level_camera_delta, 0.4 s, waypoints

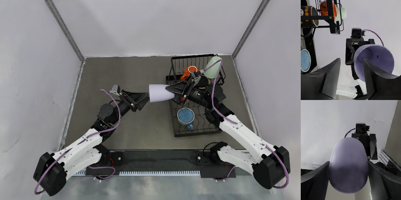R 59 623 383, -88 -5 47, 0 99 10, 62. L -44 668 387, 70 -12 70, -7 -99 -10, 40. Camera 962, -3 88 48, 100 3 0

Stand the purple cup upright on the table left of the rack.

R486510496497497499459 L514504490500505501499
